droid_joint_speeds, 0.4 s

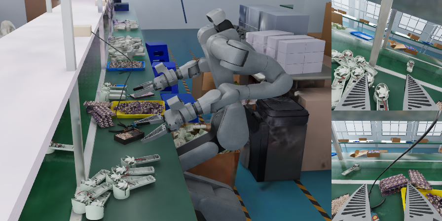R joints -142 3 10 -168 5 -27 7, 219 -259 188, 93 1 -36, 2 -100 1, 99. L joints 141 -18 -10 -167 -16 30 -11, 210 272 178, 93 3 -37, 15 -94 29, 100. Base. Camera 261 1778 822, -9 -93 -34, -99 10 0

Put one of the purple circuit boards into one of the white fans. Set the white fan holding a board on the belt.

[0.57, -0.01, 0.96, -0.13, 0.60, -1.16, 0.35, 0.68, 0.11, 0.29, 0.21, -0.01, 0.04, -0.04, 0.42, 0.57, 0.000, 0.000, -0.002]
